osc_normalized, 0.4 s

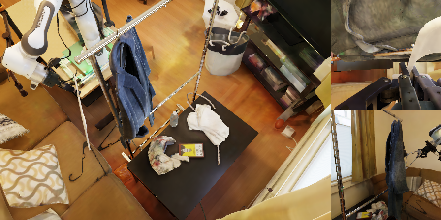R 456 -347 754, 61 45 -66, 74 -1 67, 7. Camera 1223 -482 1827, -33 32 -89, 69 72 0

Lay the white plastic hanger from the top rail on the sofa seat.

[-0.082, -0.035, -0.269, -0.026, 0.184, -0.122, 1.00]
